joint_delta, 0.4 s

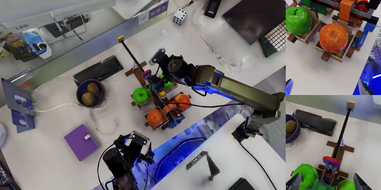R joints 31 107 117 -53 12 14, 464 -75 270, 69 18 -70, 21 -98 -4, 62. L joints -8 75 60 -42 41 48, 297 145 183, 29 -70 -65, -92 -39 0, 83. Camera 277 158 1062, 17 -16 -97, -63 -77 1

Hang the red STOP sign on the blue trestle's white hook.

R535594570447606633499 L496498501498499499501
